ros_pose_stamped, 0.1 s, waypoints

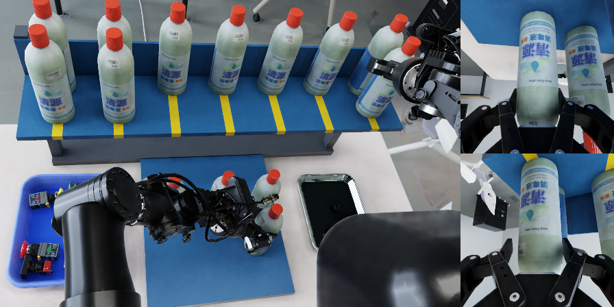R 563 -302 454, 76 -28 -59, 35 94 0, 73. L 368 -81 143, 15 -79 -59, 98 19 -1, 58. Camera -7 193 994, 54 -20 -82, -10 -98 17
right_pose: {position: {x: 0.5629, y: -0.3023, z: 0.4537}, orientation: {x: 0.159, y: 0.877, z: -0.081, w: 0.446}}
right_gripper: {position: 0.0728}
left_pose: {position: {x: 0.3681, y: -0.0809, z: 0.1429}, orientation: {x: 0.565, y: 0.691, z: -0.288, w: 0.346}}
left_gripper: {position: 0.0575}

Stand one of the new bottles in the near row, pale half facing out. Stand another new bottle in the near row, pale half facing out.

right_pose: {position: {x: 0.5631, y: -0.3023, z: 0.4542}, orientation: {x: 0.158, y: 0.878, z: -0.080, w: 0.445}}
right_gripper: {position: 0.0726}
left_pose: {position: {x: 0.3702, y: -0.0822, z: 0.1571}, orientation: {x: 0.561, y: 0.692, z: -0.288, w: 0.353}}
left_gripper: {position: 0.0444}
